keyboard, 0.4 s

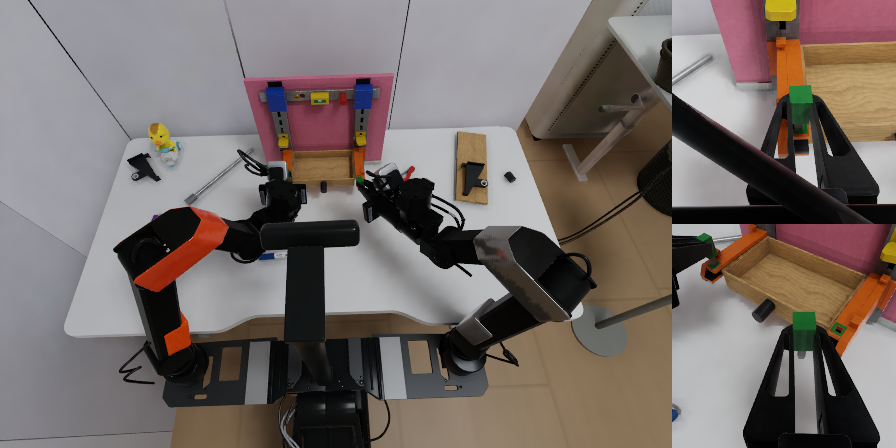R 52 646 467, -58 26 77, 80 1 60, 12. L -130 678 523, -1 26 97, 100 1 1, 12. Camera 806, -1 87 49, 100 1 0

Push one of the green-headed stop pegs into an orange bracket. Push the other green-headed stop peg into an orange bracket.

R> x12 L> f11 x12
